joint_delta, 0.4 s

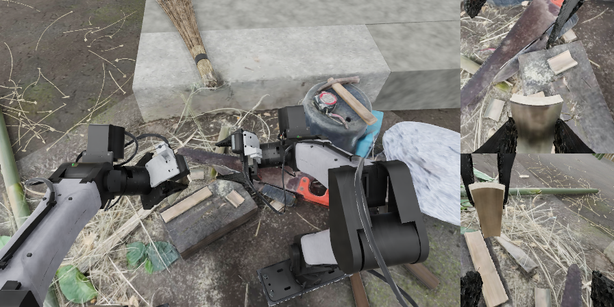R joints -10 75 33 -14 -72 -74, 269 -96 200, 34 90 -27, 92 -26 30, 77. L joints -19 76 50 -35 42 62, 244 7 202, 11 -75 -65, -99 -3 -14, 28. Camera -100 7 795, 53 -18 -83, -32 -95 0

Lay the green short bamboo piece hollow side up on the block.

R550507472627511586501 L593493455646743558494
